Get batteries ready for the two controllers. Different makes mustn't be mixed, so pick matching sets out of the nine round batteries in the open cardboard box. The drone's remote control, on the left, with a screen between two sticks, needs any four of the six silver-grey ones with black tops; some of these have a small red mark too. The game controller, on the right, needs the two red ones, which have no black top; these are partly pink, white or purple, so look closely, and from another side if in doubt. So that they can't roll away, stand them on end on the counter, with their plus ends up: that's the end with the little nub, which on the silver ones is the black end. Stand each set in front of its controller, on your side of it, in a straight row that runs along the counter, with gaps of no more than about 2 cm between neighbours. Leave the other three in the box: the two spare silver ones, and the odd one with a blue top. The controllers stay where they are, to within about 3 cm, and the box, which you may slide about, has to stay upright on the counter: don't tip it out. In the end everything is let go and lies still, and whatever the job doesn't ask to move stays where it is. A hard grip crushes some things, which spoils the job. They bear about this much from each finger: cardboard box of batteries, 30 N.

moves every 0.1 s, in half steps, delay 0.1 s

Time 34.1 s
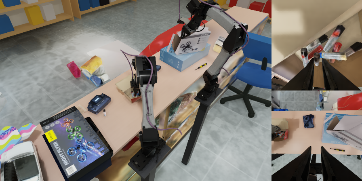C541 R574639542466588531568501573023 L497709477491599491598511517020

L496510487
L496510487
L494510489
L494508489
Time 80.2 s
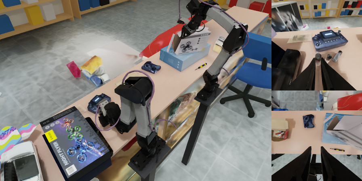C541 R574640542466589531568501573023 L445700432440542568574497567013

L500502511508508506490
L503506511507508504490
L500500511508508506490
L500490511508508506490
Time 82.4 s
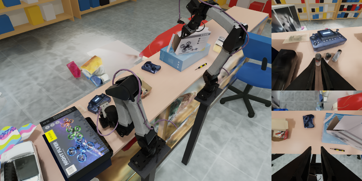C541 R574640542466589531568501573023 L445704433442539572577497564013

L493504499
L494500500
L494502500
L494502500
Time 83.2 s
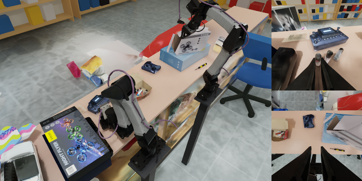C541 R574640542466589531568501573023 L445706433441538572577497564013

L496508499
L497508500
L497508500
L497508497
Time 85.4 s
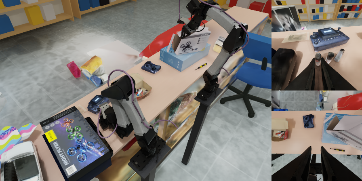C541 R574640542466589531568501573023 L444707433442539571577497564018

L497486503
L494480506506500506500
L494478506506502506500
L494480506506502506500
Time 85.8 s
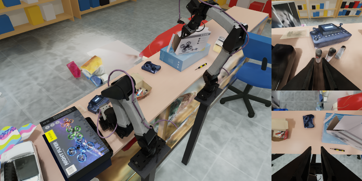C541 R574640542466589531568501573023 L445709433442542570576497565020

L500478500504502504500
L507480496
L514474489
L521474482
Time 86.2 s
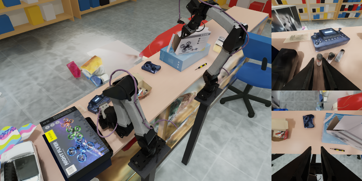C541 R574640542466589531568501573023 L444704433441538571576498565020

L524462482
L524454485496502496500
L531444500493504493500
L540452509487504487500
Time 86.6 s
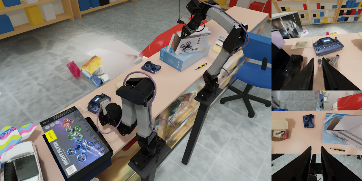C541 R574640542466589531568501573023 L445691431438531572576499565020

L537492515469510477500
L527522516455514474500
L518554510441516471500
L524564507437520472500
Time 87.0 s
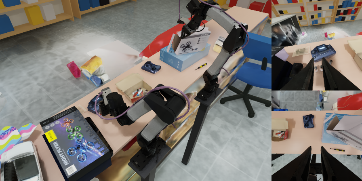C541 R574640542466589531568501573023 L448680435443536574580503560020

L527554507437524478500
L524544507441526482500
L524542510442526484500
L523544509441526485500
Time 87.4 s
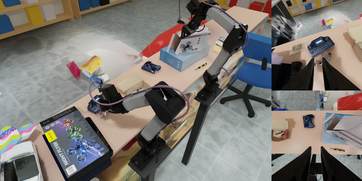C541 R574640542466589531568501573023 L449683438454558567586511550020

L523542509442526487500
L520538509444526488500
L518536507444526488500
L520536506444526488500
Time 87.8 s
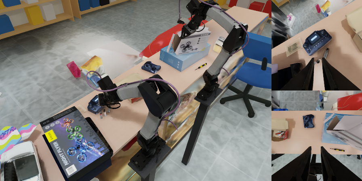C541 R574640542466589531568501573023 L451686442465575556592517535020

L520534506444526488505
L520536503444526488505
L520536500444526488500
L520534497444526488500
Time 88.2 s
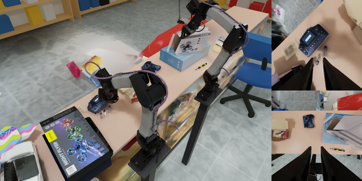C541 R574640542466589531568501573023 L451689446474588540596520518024

L520534495444526488500
L520532495444528488500
L520532492442528487500
L520530489442526487500
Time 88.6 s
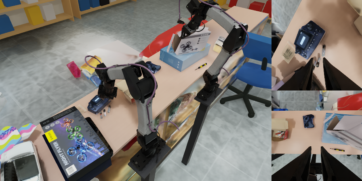C541 R574640542466589531568501573023 L452691450481596522598519501024

L520524480453520490500
L521522476453520490500
L520520475451520490500
L514518483459518490500
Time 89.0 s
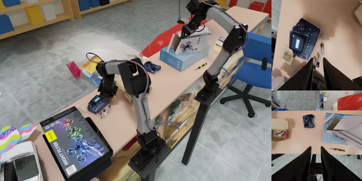C541 R574640542466589531568501573023 L452693451486599505598515487024

L517520480456520490500
L520518475449522488500
L519516479444524488500
L520516478441526488500
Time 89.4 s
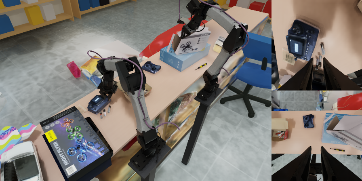C541 R574640542466589531568501573023 L452695454487599492597511476024

L522514465451520487500
L520508458463512488500
L517504458473506490500
L516502468479504493500
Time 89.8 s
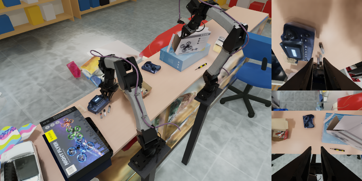C541 R574640542466589531568501573023 L452696454488597478594504467024

L513504473483504494500
L512504477483502494500
L510506482486502494500
L509506486490502496500
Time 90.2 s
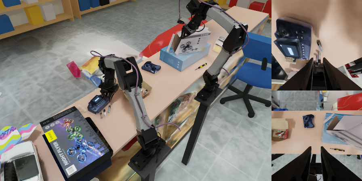C541 R574640542466589531568501573023 L453696452489596473594501466024

L507504490494502497500
L506500494
L504502496
L504502499
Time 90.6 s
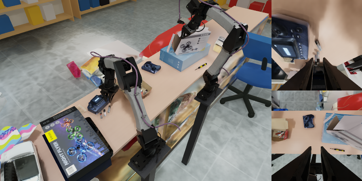C541 R574640542466589531568501573023 L454696450490595470594499466024

hold
hold
hold
hold
hold
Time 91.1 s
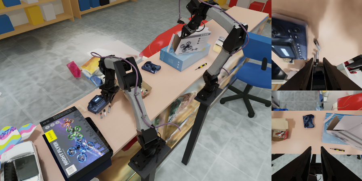C541 R574640542466589531568501573023 L454697450491595469594498465024

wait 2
L499504501
L499510501501498501500
L499508501
L499510501
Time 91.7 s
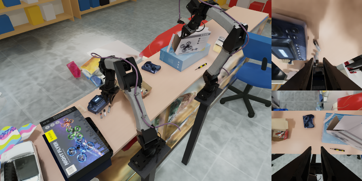C541 R574640542466589531568501573023 L454697449491595469594498465024

L497514500
L497512500
L496512501501496501500
L496512504
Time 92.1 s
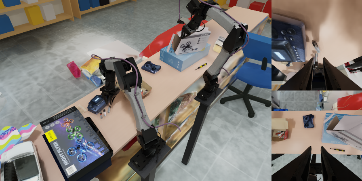C541 R574640542466589531568501573023 L455699449491595469594497465024

L496512501
L497518500
L497520500
L497518500
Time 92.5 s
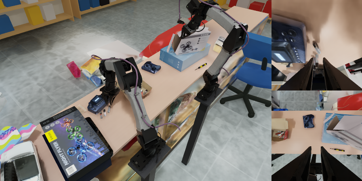C541 R574640542466589531568501573023 L455700449491595470594498465024

L497520500500494500500
L497524500500494500500
L497524500
L499526499
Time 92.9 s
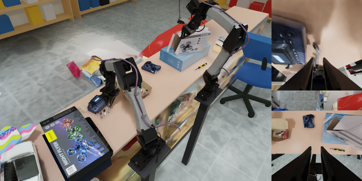C541 R574640542466589531568501573023 L455702449490595470594498465024

L497528500500494500500
L499524499500494500500
L497526500
L497528500
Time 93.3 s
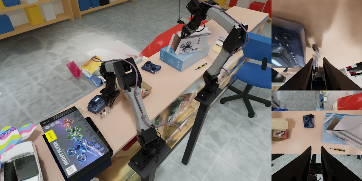C541 R574640542466589531568501573023 L455704449490595470594499466024

L497526500
L499528499
L499528499
L499524499
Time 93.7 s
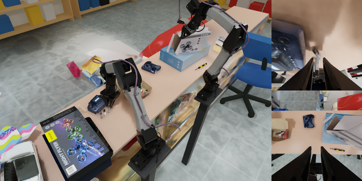C541 R574640542466589531568501573023 L455706449490595470594499466024

L497526500
L497528500
L499526499
L497528497
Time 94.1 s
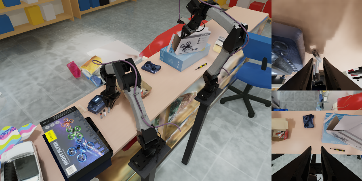C541 R574640542466589531568501573023 L455708449490595470594499466024

L499528499
L497524500
L499524499
L499524499
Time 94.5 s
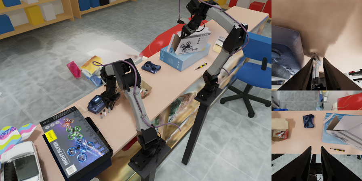C541 R574640542466589531568501573023 L455710449490595470594499466024

L499522499
L499520499
L499518499
L500500500500500500500
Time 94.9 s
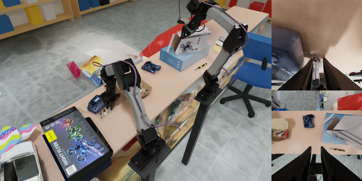C541 R574640542466589531568501573023 L455711449490595470594499466024

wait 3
L500500500500500500482
L500500500500500500482
L500500500500500500492
L500500500500500500495
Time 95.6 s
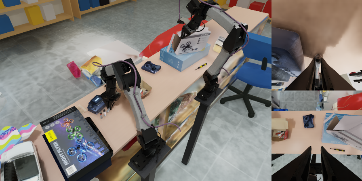C541 R574640542466589531568501573023 L454711449490595470594499466013

L500500500500500500495
L500500500500500500495
L499486499
L499470499
L500448497
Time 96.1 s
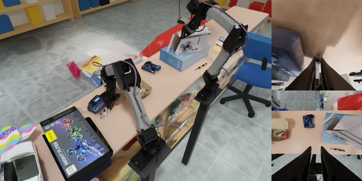C541 R574640542466589531568501573023 L455711449490595470594499466013

L497426497
L496408499508494506490
L494400494515488510490
L496416493524478516490
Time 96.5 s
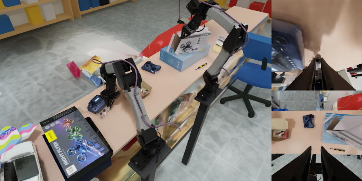C541 R574640542466589531568501573023 L455704449490595470594499466013

L497440491528470520490
L497464491531464523490
L492476500535460524490
L484476510541458527490
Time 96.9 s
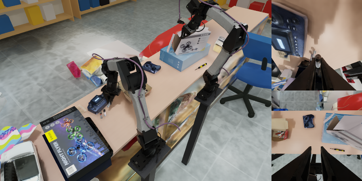C541 R574640542466589531568501573023 L457696446485597479597510477013

L479472515545458532490
L477470517546458533490
L476470518545458534490
L476472521545458534490
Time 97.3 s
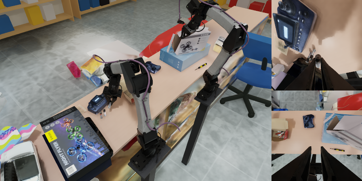C541 R574640542466589531568501573023 L457695444477597490597523497013

L474472520546456533490
L476472521548458534490
L476472521548458534490
L476470524549458536490
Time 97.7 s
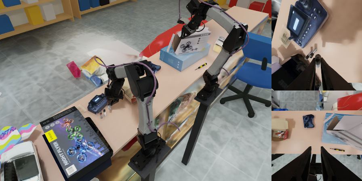C541 R574640542466589531568501573023 L457695442466594500592534519013

L474470525549456536490
L473470524551456537490
L471470522551456537490
L472470519552456536490
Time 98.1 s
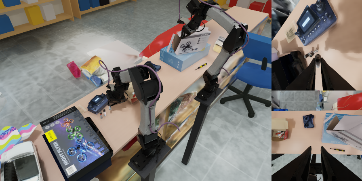C541 R574640542466589531568501573023 L457695442453588507582541540013

L470468521553454537490
L470466521553454537490
L473466521553454537490
L473466518555456539490
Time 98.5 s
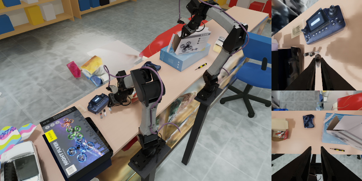C541 R574640542466589531568501573023 L456696441440579511567543560013

L473468515555454539490
L473468515555454539490
L473470515555454539490
L474478514553454537490
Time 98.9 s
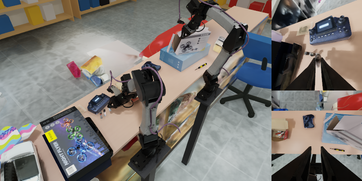C541 R574640542466589531568501573023 L455696442427568512549539578013

L477486508552454536490
L479488507552454536490
L480488505553454537490
L482490504552454539490
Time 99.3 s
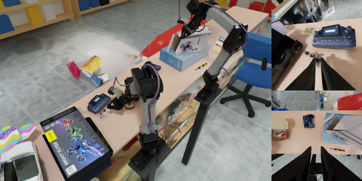C541 R574640542466589531568501573023 L454698442417555508529529591013

L484490501551454537490
L484484501541464530490
L484480504538472527490
L484478510536476526490
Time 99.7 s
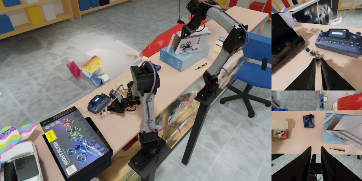C541 R574640542466589531568501573023 L454701441410544501510518598013

L487486513532476524490
L490494513529478522490
L491490511527480522490
L493486507520486517490
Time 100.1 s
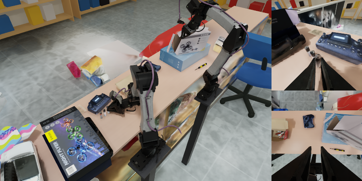C541 R574640542466589531568501573023 L453703441407538497500508600013

L491482506515490513490
L493480507511492511490
L493482507510494510490
L493482507508494511490
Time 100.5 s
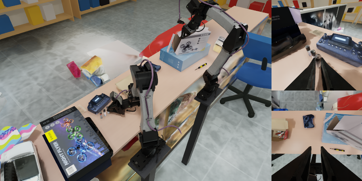C541 R574640542466589531568501573023 L453703441407535496497503600013

L494486506506496509490
L496492504503496506490
L499496504
hold
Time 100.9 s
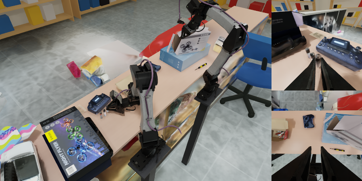C541 R574640542466589531568501573023 L452700442405532495494500600013

hold
L501504496
L501504496
hold
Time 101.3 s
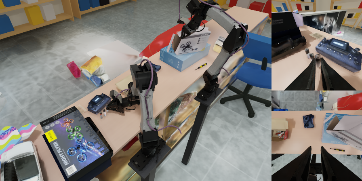C541 R574640542466589531568501573023 L452700443405531494494499600013

hold
L501508499
L503512500
L503516500
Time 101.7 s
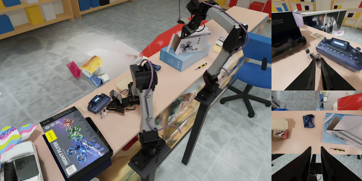C541 R574640542466589531568501573023 L452701442405531494494500600013

L503516503501502501490
L501514504
L501512504
L501510501
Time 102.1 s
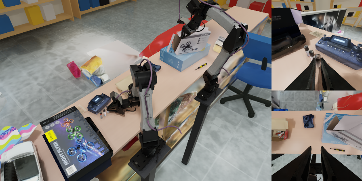C541 R574640542466589531568501573023 L452703443405531494494501600013

L501510499
L501510499
L500508497
L500508497
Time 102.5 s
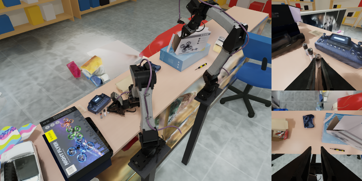C541 R574640542466589531568501573023 L452705443405531495495500600013

L500510497
L500510497
L500512497
L501514496
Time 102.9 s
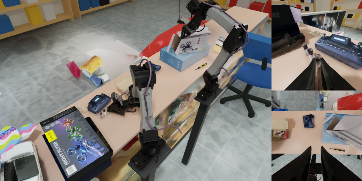C541 R574640542466589531568501573023 L452705443405529494494499600013

L501514496
L501512496
L501512496
L501514496
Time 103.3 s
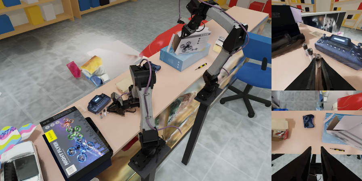C541 R574640542466589531568501573023 L452705443404529494494499600013

L501514496
L503512497
L500500500500500500490
hold
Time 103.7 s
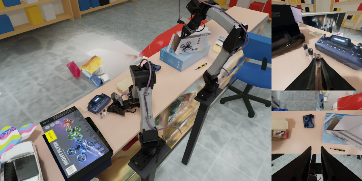C541 R574640542466589531568501573023 L452705443404528494494498600013

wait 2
R492506494503484494500 L500500500499502499490
R485510487506470489500 L499500501496502496490
R473518478506458483500 L499500501496502496514
R465526470504450482500 L499500501497502494511
